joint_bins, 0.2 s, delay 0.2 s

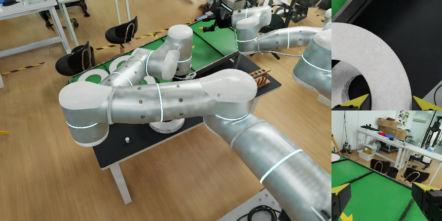R joints -82 67 -25 108 -2 97 -21, 938 -252 265, 75 57 -34, 65 -74 17, 85. L joints 93 72 9 124 92 10 -97, 570 132 139, -1 -2 -100, -71 -71 3, 50. Camera -86 567 958, 57 -31 -76, -49 -87 -1

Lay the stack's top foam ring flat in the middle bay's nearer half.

128 128 128 128 128 128 128 255 134 90 126 88 114 138 132 118
